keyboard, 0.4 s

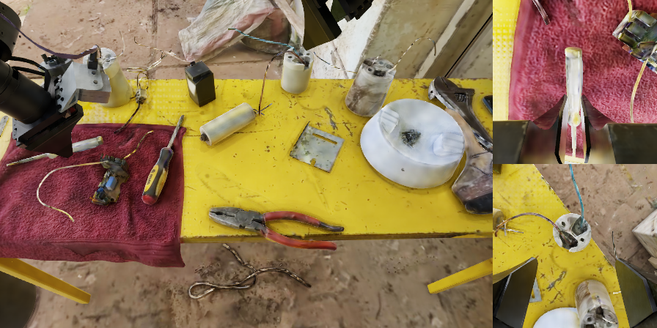R 140 334 501, -51 77 39, 60 -1 80, 87. L -292 443 315, 37 92 13, 37 -1 -93, 14. Camera 479, 2 84 54, 100 -3 0

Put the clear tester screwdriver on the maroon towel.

R> a2 f9 w4 k1 L> f4 s1 x14
